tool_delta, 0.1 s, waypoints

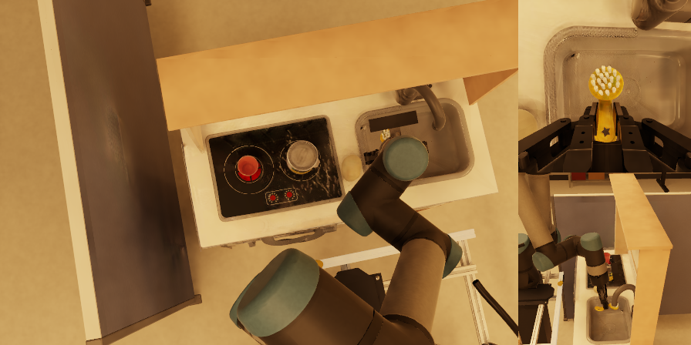R 289 1322 229, 13 97 21, 97 -17 16, 17. Camera 1415, 0 99 14, 100 0 0

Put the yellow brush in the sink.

R494519558499500501483
